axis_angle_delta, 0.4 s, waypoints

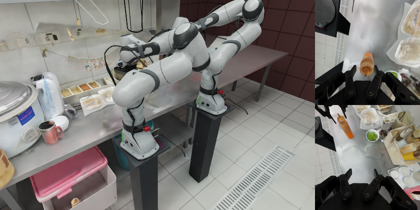R 346 -202 723, 11 32 -94, 94 -34 0, 77. L 303 116 652, -2 -5 -100, 97 26 -3, 64. Camera -692 685 1264, 66 -51 -55, -62 -79 0

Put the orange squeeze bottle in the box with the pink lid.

right position: 0.0 0.0 0.0; gripper: 7.6
left position: 0.5 0.3 -0.5; rotation: -0.44 -0.90 0.00 2.3; gripper: 0.5
